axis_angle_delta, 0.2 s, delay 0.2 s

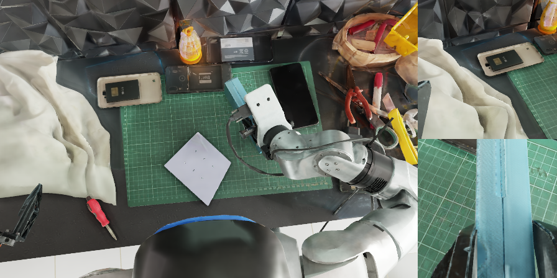R 273 -101 80, 67 24 -71, 37 -93 4, 27. L 164 286 226, 89 -34 -29, -35 -94 2, 82. Camera 95 3 685, 22 -3 -98, -11 -99 0

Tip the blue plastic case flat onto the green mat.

right position: 1.0 1.2 -0.4; rotation: -0.55 -0.27 0.79 19.8; gripper: 0.0
